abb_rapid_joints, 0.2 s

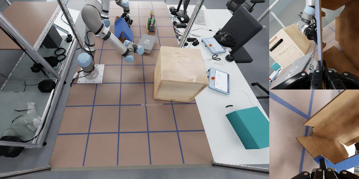R joints 88 -68 119 -112 -38 147, 425 -39 78, -27 80 -53, -16 50 85, 0. L joints -48 -114 -125 -117 37 -147, 401 258 129, 9 -99 -5, -79 -5 -60, 4. Camera 421 -1124 993, 3 49 -87, 100 -3 2
T_ROB_R: MoveAbsJ [88.4,-68.5,119.0,-112.2,-37.9,146.7], vmax, fine, tool0;
T_ROB_R: g_MoveTo 0.0;
T_ROB_L: MoveAbsJ [-48.5,-113.5,-125.0,-116.9,36.7,-147.0], vmax, fine, tool0;
T_ROB_L: g_MoveTo 4.0;

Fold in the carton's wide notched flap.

T_ROB_R: MoveAbsJ [89.5,-68.4,121.2,-115.7,-37.4,148.2], vmax, fine, tool0;
T_ROB_L: g_MoveTo 0.4;
